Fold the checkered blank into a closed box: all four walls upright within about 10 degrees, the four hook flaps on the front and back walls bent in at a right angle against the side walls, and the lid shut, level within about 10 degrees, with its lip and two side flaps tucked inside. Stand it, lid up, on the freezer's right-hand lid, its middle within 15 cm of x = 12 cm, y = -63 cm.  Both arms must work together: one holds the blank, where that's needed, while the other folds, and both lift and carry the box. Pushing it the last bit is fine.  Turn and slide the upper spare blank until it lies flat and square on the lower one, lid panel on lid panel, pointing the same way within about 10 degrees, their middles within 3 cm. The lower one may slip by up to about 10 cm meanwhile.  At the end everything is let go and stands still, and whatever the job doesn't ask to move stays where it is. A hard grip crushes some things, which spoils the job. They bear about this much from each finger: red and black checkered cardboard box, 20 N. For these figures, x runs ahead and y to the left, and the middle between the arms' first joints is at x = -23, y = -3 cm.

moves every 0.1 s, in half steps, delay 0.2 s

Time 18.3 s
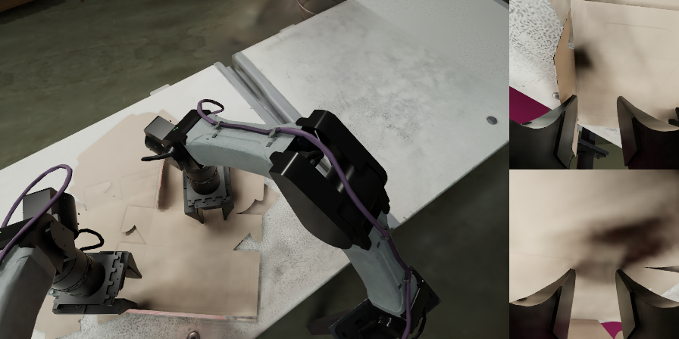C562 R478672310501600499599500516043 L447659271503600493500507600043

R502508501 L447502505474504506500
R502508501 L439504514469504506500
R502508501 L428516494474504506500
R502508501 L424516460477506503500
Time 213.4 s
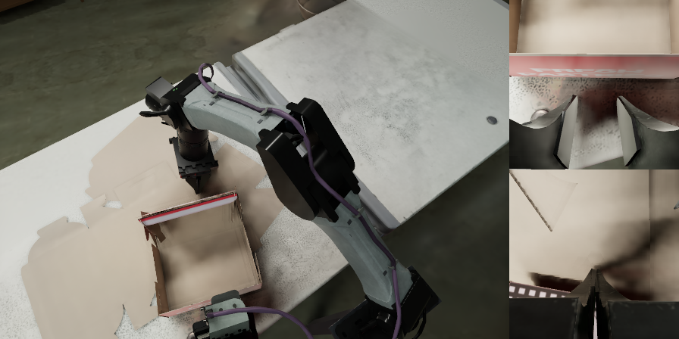C562 R467671326484598490594519530000 L486671264473552581596505529043

R499494502 L503490506
R498494499 L501496503
R498494499 L501496503
R499494502 L501496503
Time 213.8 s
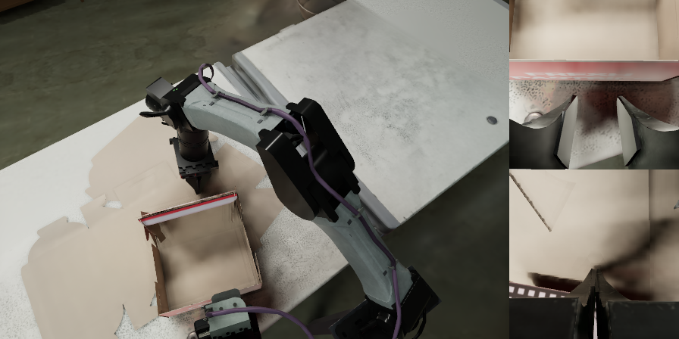C562 R467671326484598490594518530000 L488669265476551582596501528043

R499496502 L501496503
R499496502 L501496503
R500494500 L501496503
R500496500
R498496499
R500496500
R499496502
R499496502
R499496502
R500496500
R500496496 L496502503500498500535
R502496492 L495504504500498500535
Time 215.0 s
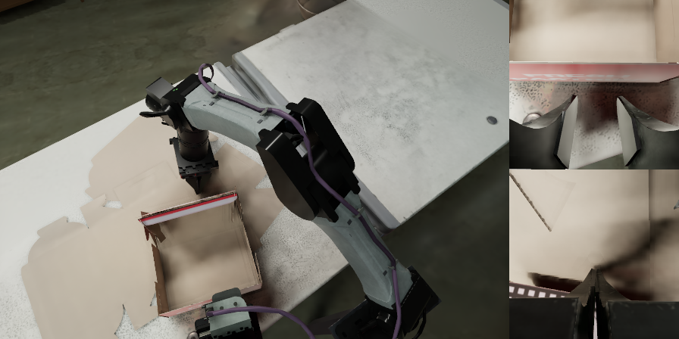C562 R467671326484598490594518530000 L488669266476551582596500528043

R504496489 L495504509500498500520
R506496490 L497506510
R502498488 L498508512
R498498487 L498510515
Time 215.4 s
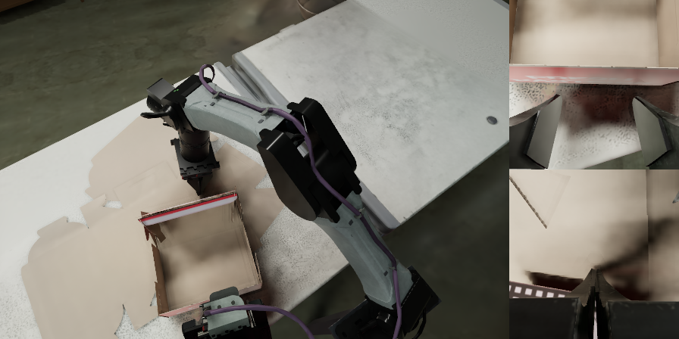C562 R469671325485598489594518530000 L487668266475551582596500530078

R495498488 L499512513
R492498489 L504510514497506501500
R494500490 L507510513497508501500
R494500490 L509510509496508500500
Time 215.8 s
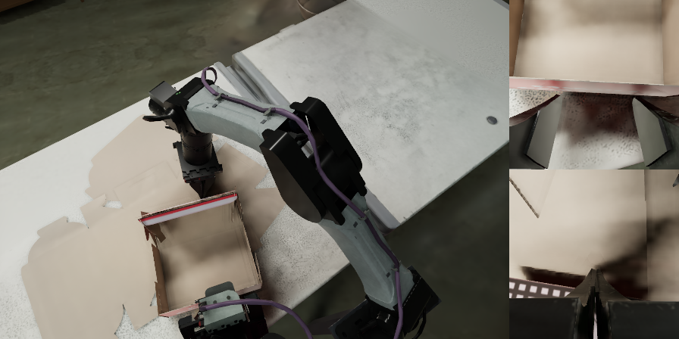C562 R470671323485598489594518530000 L486668269472550582595500532078

R494500490 L510512506496508500500
R493500492 L510510503496506500500
R493500492 L510510503497506498500
R495500493 L508510502
